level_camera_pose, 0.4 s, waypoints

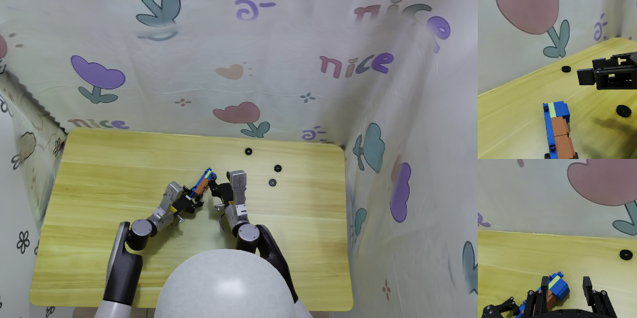R -41 1132 411, -30 39 87, 95 22 23, 46. L -130 1228 387, 57 50 65, 75 0 -66, 28. Camera 1248, 1 92 39, 100 -1 0
R490783353470539587595522523046 L467807347557550565575500434028

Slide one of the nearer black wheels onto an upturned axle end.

R506805342482564575597500524046 L467807347557550565575500434015
